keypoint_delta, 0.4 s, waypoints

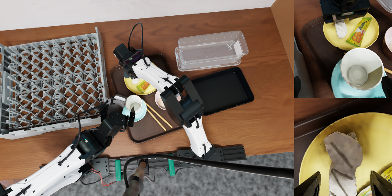R -60 855 393, -2 95 32, 100 3 -1, 56. L -109 759 199, 22 61 76, 96 0 -28, 91. Camera 906, -1 96 29, 100 1 0

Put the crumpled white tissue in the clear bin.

R495525495500502500509498505 L500500500504500499495500501
